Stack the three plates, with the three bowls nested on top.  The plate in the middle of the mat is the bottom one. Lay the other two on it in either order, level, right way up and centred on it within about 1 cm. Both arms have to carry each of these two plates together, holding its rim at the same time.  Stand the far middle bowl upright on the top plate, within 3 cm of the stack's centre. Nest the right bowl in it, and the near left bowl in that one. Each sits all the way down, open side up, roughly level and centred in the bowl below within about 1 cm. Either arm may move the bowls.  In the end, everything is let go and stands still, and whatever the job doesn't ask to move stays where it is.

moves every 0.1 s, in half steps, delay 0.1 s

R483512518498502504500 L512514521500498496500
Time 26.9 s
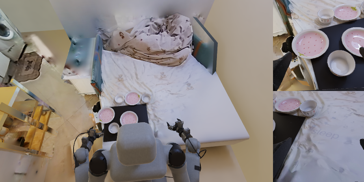C557 R577787356475555579595497532101e577754209 L413789341515557581599499483100e430748195

R469526535497504506500 L522526540497496492500
R456532546495504510460e537522533 L531534553497496488460e455534538
R454534548495506512460e545518536 L531534557497496488460e449532541
R452538544493506513460 L535540553495498486460
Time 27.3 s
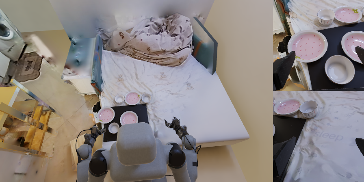C557 R570793364475556579596504528072e580759214 L417796351515558580599492487072e426755201

R450538545491506515460 L535536555497494484460
R452534548491508517466e511542551 L533536557496492480466
R454532548492510519478e513536551 L535536557494492478478e473538555
R452536546491508517492 L531536559494492480491e463532556
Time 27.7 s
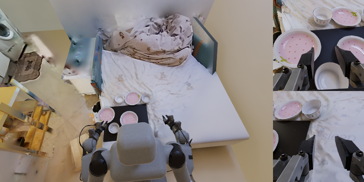C557 R562799373474558577597515522031e583765223 L423802361518558579598480492030e424764210

R452536548492510519500 L533540555494494482500
R454538546489510517500e535520557 L533538555494494480500
R454540544489508517500e523524560 L533538555494492480500e487532557
R452538546491508517500 L531538555494492482500e485528558
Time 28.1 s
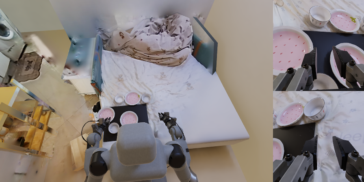C557 R552807384472560575595530512026e587772235 L430810373522558578594465500025e421772223

R454538546491510517500 L533538555494494482500
R452536548492510519500e485532558 L531536557494492480500
R454538548489510517500e487528559 L531538557494490478500e503528560
R456538546489508515500 L531538555494492480500e495522559
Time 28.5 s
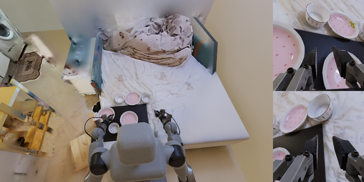C557 R544813392470561574591541503026e584778245 L435817383525558577589454506025e422778233

R454536546491508517500 L531540553492494483500
R456538548492510519500 L531538557494492482500
R456538548490512519500e489518557 L533538557494492480500e501516560
R456538548489512517500e501512560 L531538555494492480500e489510559
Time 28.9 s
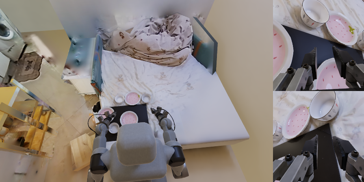C557 R536820402468561572585552494026e576784256 L442824394528558577581443514025e424782245

R456540546489508515500 L527542556493492485500
R452540546489508517500 L531540555492492481500
R456538548491510517500e481510556 L533538557494492478500e499508560
R456538546489510517500e493504559 L529538556494490480500e487502559
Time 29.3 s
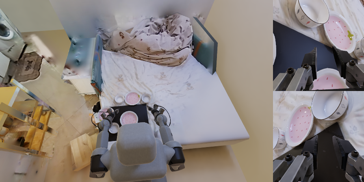C557 R525828413465562571576563482026e571787269 L449832407532556576569431522025e426785259

R458542544489510515500 L527544552493492485500
R456538548491510515500 L531542553493494485500
R452540544489508515500e487500559 L533538557494494482500e504500564
R460536544491508515500e503496560 L529534554495492484500e491494561
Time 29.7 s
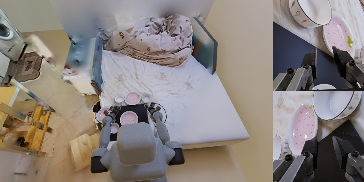C557 R517835423463562569566570472026e567788279 L455839419535555576558424528025e427786270

R478526526495504507500 L515528531495496492500
R480522520496502504500 L512522523
R476520522496502504500e511492535 L514520527498498496500
R476518520496502504500e519490538 L518518526497498494500e483490536
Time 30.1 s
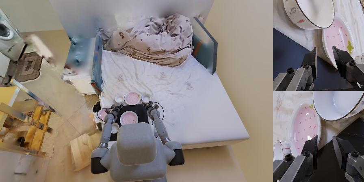C557 R513839428462562568562572469026e567787286 L457844424536555575555422531025e426785277

R485518515 L514514521e475488530
R485514511498500502500 L505516514498500500500
R487510511 L509512513
R491508511e518492522 L509508513
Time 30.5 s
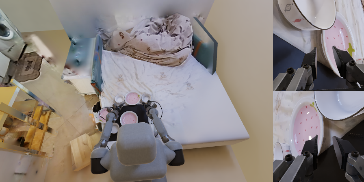C557 R510842431461563568561572468026e569786292 L460846428536555575552421533025e424783283

R491508509498502502500e524490524 L509508511500500498500e485492517
R493508507 L507508509e481490516
R488510505 L503510508500500500500
R493508507 L505506508
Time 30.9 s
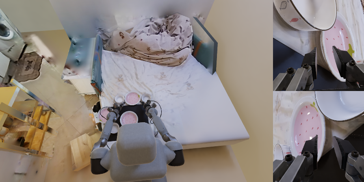C557 R508843433461563568560573466026e571785295 L461848430537555575551421533025e423782286

R494504505e511494511 L502504504
Re513496509
hold
hold
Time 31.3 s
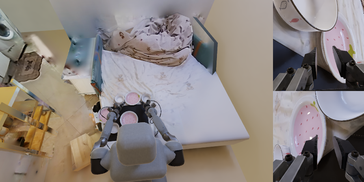C557 R507844434461563568560573467026e571784297 L461848431537555575551421533025e424782288

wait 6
R497514508 L505512514
R493528517502500502500 L508524525
R488532521 L513528529
R486532521 L511526529
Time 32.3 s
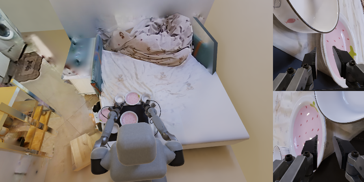C557 R506847436461562568559574467026e570784300 L463851434537554576550420533025e425781291

R482522528e492488541 L515522529
R482520528e494486545 L515518531e508484543
R486518521 L512516525e502484540
R487516515 L508514519
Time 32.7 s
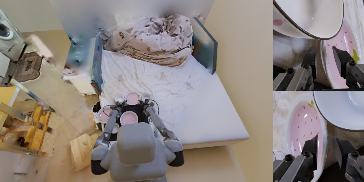C557 R503851441461562568559574467026e568782306 L466854440537554576550420533025e428779299

R491510507498500500474 L505510510500500500475
R498504502500500500474 L500506502500500500475
R500502500500500500485 L498504498500500502485
R498500500500500500493 L498502498500500502492
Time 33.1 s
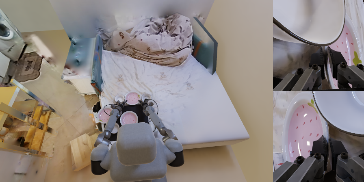C557 R502852443461562568559574467008e566781309 L467856443537554576550420533008e429778303

R498500500500500500493 L498504498500500500492
R498502500500500500493 L500504498500500500492
R500490500 L500494496
R500480500 L500482496
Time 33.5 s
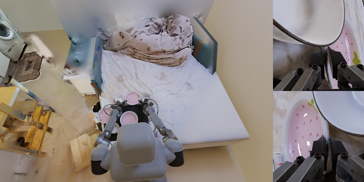C557 R502852443461562568559574467008e567781309 L467855443537554576550420533008e429778302

R498466500e526492504 L499470494500498500492
R498458502502498500493e533490507 L499464494
R498450504 L500458496e472500482
R496446504502496502493 L500452496500498502493e471498485
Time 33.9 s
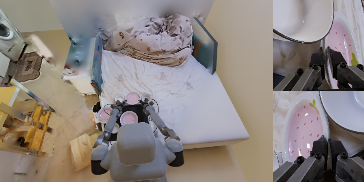C557 R502847442461563567560573467008e571780309 L468849442536554576549420534008e427779299

R498464502 L500470496
R500482504 L500488498
R496494500 L498502496
R496494500 L498502496
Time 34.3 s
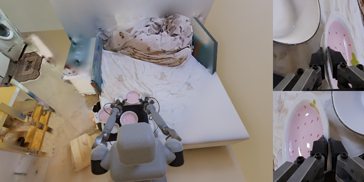C557 R502843442459562567559574467008e573780308 L468845442535554577550420534008e424779297

R496494500 L498502496
R496494500 L498502496
R496494502 L498502496
R496494502 L498502498
R496494502 L498502498
R498494502
R498494502
R498494502
R496494502
R498494502
R498486482502498500493 L500492476
R501476462 L502482454502498500493
R499474448502494500493 L500480436502494500492
R497476444504492502493 L500480430502490500492
R495480448504492502493 L498482436502492500492
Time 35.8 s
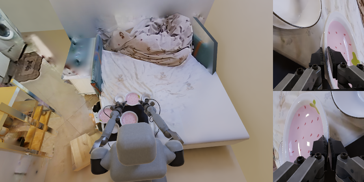C557 R502839432457562566561574471008e578781301 L468842430531554578549420535008e421781285

R493484446502492502493 L496486434502492500492
R491484445502490502493 L494486432502490500492
R491488447502490502494 L494490434502490500492
R489488445504490502494 L492490434502492500492
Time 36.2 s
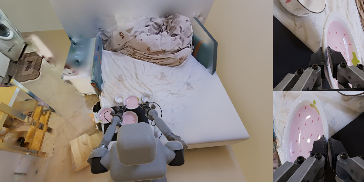C557 R502837422453561564562574475008e584781294 L467840418527553580548420537008e419783273

R487486443504490502494 L492488430502490500492
R489490445502492500494 L492490434502490500492
R489490445502490500494 L494492434502490500492
R489492441504490502494 L494492430502490500492
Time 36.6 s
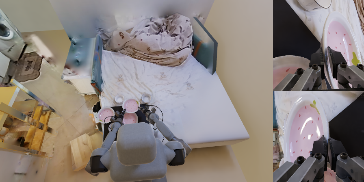C557 R500835410448559562563575480007e590780286 L465838403520552583545420539008e418782257

R489494443502490502494e512498457 L494494432502492500492
R489498443502490502494e510500457 L494498432502492500492
R489498443502490502494 L494498432504490500492
R491502443502492500494 L494502434502490498492e518488432
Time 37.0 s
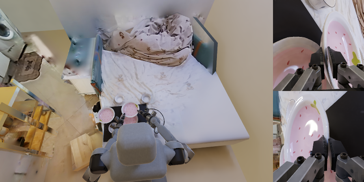C557 R498835398443558559563576486007e594779279 L464838389515550585543419540009e418780244

R489506443502492500494 L494506434502490500492e520486434
R489510443502490502494 L494510432502490500492
R491514447502490502494 L496512438500492498492
R494518454502494500494 L497516448500494498492
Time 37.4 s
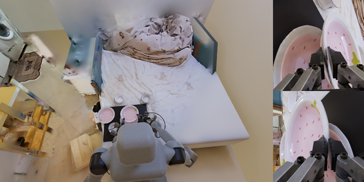C557 R496837387439557556564577492007e597777273 L463840376509550586541419542009e420777232

R493518463502496500494e500498474 L498516458502494500492
R495518468 L499516464
R498514478500498500494 L500512476
R497514486 L501512486
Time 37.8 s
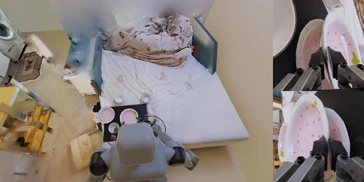C557 R495839381438556555564577494007e598776269 L462842369507549587540419543009e421774227

R497518488 L499514490
R497520486 L499518488
R499518488 L501516490
R499514492 L501512494
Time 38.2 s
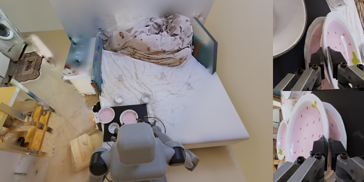C557 R494842379438556555564577494007e598776268 L462845367507549587540419542009e421774226

R499514494 L502512496
R498514496 L500512498
R498516498 L500514498
R500510500 L502508500
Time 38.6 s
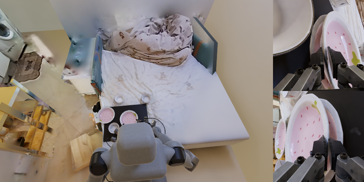C557 R494845378438556555564577494007e598777268 L461848366507549587540419542009e421774226

R500504502500500500514 L502502504500498498514
R500500502500500500507 L502498504502498498506
R500502502500500500505 L502498504
hold
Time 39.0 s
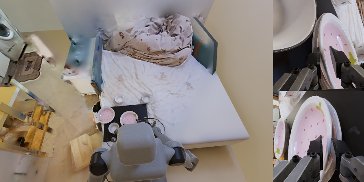C557 R494845378438556555564577494015e597777268 L462848366507549587540419542015e422774226

hold
L498498504
L498498504
L498498504
L498498504
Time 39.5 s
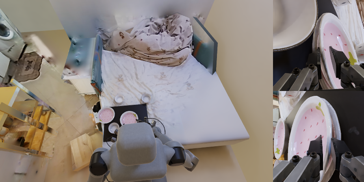C557 R494845378438556555564577494015e598776268 L462848366507549587539418542015e421774225

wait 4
R516492505 L481490494
R535484511 L463482487
R548480516 L450480482
R545480514 L452480480
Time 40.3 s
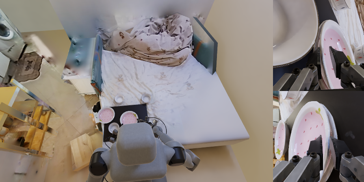C557 R500843380438556555564577494015e600775269 L456845365507548587539418542015e418771224

R511474513498498498500 L455468492498504502500
R481470514 L454460502498508502500
R453462516496498500510 L449452517500512504510
R445470511494496499510 L445454519500514504510e450470502
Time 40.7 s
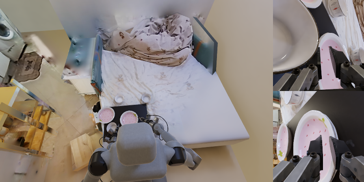C557 R498837383438558553565576493017e600775271 L447838365511548587541418540017e409766222

R445472511494494499508 L442454521500514504508e450468504
R466482507e475516512 L463474511500508502500
R466486507496498498500e471516513 L459482512500510504500
R456492506494498497500 L451484514498516502500
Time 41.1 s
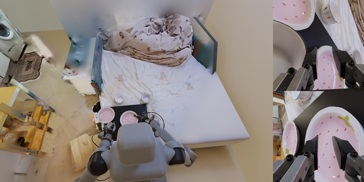C557 R489834385437561549566575492025e594779276 L440831369519548586545418536024e400760224

R438482508494494499500 L426478525499518506500
R464492503496496498500 L453488514500510504500
R466498505496498498500 L451498514500510504500
R454506502492496497500 L445504513498516502500
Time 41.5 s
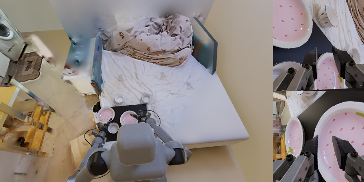C557 R480831386437563545567574491025e587782281 L430828372527548583549418531024e391755228

R436498502492494499500e464510545 L418500523499516506500e461478532
R466502503494498497500e487500535 L447502513499510506500e482490518
R468510501494498497500 L447510513498508504500
R454514500494496497500 L443516513498516502500
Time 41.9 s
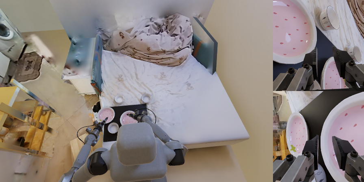C557 R470831387436565540568573490025e581783288 L419827376535548581553419525024e386752234

R440514499492494497500 L419518519499516506500
R468512501494498497500 L447516511498510504500
R470516501494498497500e491494539 L451522508498510504500
R458526498492496497500e484492550 L446530507498516502500
